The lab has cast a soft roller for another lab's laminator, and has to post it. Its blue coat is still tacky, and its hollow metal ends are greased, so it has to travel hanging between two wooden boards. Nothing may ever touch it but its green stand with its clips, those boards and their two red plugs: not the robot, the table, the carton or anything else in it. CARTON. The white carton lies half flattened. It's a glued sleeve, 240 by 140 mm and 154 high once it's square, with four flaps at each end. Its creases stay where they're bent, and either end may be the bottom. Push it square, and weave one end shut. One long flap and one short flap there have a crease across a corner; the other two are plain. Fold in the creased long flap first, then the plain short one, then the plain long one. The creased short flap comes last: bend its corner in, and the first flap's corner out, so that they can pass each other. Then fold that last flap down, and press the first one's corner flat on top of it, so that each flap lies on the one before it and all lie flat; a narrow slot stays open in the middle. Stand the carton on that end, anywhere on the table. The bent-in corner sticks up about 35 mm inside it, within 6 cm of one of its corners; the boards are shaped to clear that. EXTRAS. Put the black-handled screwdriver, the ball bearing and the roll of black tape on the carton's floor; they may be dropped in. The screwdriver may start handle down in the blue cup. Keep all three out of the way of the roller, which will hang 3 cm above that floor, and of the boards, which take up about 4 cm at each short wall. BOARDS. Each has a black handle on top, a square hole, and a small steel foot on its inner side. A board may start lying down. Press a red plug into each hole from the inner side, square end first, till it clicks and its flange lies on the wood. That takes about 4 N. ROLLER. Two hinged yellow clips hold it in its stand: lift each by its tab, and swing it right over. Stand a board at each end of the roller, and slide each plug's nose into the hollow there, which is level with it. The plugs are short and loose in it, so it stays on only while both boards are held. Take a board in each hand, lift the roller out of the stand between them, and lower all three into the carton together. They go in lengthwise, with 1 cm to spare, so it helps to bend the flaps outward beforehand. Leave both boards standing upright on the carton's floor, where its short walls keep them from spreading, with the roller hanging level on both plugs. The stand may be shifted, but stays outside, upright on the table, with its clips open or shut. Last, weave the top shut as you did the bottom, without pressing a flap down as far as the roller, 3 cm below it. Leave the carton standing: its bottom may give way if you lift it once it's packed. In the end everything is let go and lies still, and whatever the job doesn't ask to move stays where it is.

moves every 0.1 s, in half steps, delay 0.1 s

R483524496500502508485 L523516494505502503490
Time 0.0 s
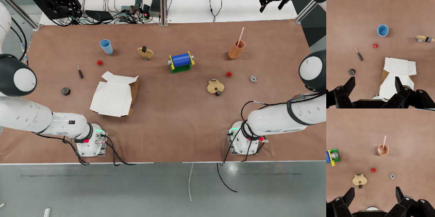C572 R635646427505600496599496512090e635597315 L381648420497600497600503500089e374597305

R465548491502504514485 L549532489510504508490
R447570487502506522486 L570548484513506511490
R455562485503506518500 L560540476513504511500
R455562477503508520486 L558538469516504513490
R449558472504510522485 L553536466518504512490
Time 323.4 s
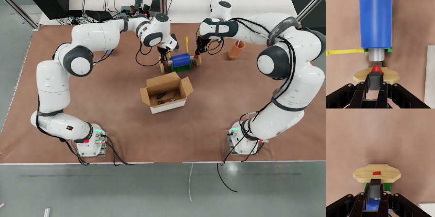C572 R562733434482598495525499403025e613613338 L499733417502600500525499403025e405634349

R504500499
R503500497
R503500497 L509502502
R503500497 L517502504
R503500497 L517502504
R499502496 L524504506
R492502494502498501490 L527504510
R490504492 L528506511
R485506489 L528508513
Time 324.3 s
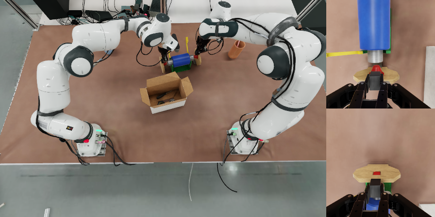C572 R562733434482598496525500403025e613613338 L501732417502600500524500403025e405634348

R484508487 L529512515
R484508487501498504490 L527514516
R489506488 L520514515
R494506491 L516514514
R496504491 L514512513
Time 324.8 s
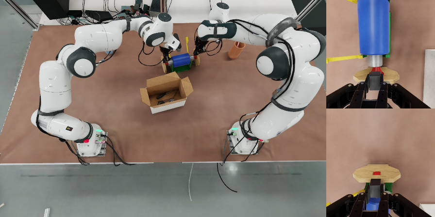C572 R560733433482598497526501403025e612613337 L503732417502600500524500403025e407636349

R496502493 L513510511
R496502493 L511510512
R496502493 L511510510
R496502493 L511510510
R496502493 L511510510
R496502493 L511510510
R496500493 L511510510
R499498494 L511508512
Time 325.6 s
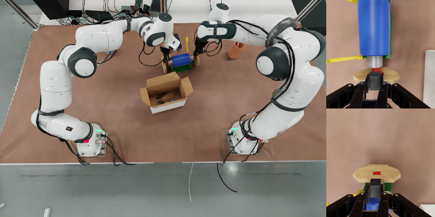C572 R559734433482598497526501403025e612613337 L504733417502600500524499403025e408637349

R500498498 L508504514
R501496498 L503500514
R501496498 L499496513
R501496498 L497496511
R501496498 L496496509
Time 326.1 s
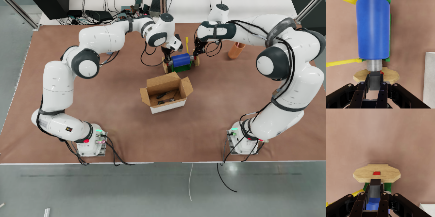C572 R559734433482598497526501403025e612613337 L505734418502600499525498403025e410639349

R501496498 L496496509
R501496498 L496496509
R501496498 L496496509
R501496498 L496496509
R501496498 L496496509
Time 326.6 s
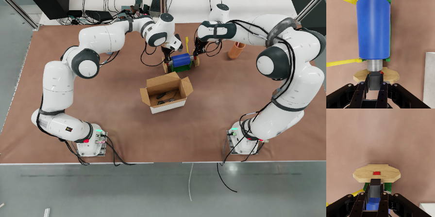C572 R559734433481598496525501403025e612612337 L505734418502600499525498403025e410639349

R501496498 L498496507
R501496498 L499498504
hold
hold
hold
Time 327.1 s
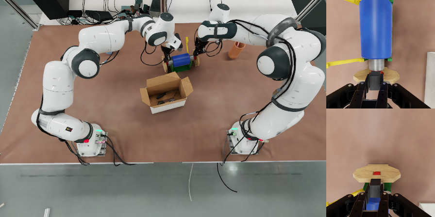C572 R559734433481598496526501403025e613612337 L505734419502600500525499403025e410639349

hold
R493502498 L506500500
R487502497 L511500503
R483502496 L516500504
R479502497 L520500505
R479502497 L522500507
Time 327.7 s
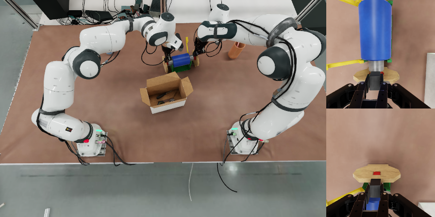C572 R558733432480598496527502404025e613612337 L507734419501600500524499403025e411641349

R477502498 L520500507
R479502497 L516500506
R481502499 L510500506
R484502500 L505498503
R484502500 L503498503
